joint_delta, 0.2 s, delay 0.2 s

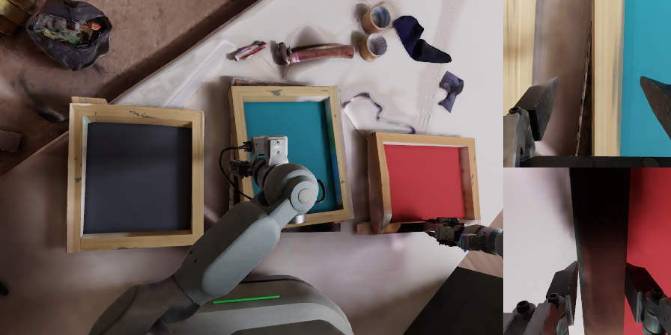R joints -5 25 -128 48 26 29 0, 164 -700 32, 7 0 -100, 100 0 7, 35. L joints 54 -86 16 -92 -83 37 -85, 369 -21 121, 25 4 -97, 12 -99 -1, 70. Camera 294 198 940, 7 -28 -96, 0 -96 28

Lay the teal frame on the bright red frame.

R500500500500500500500465 L482500518518490486504499
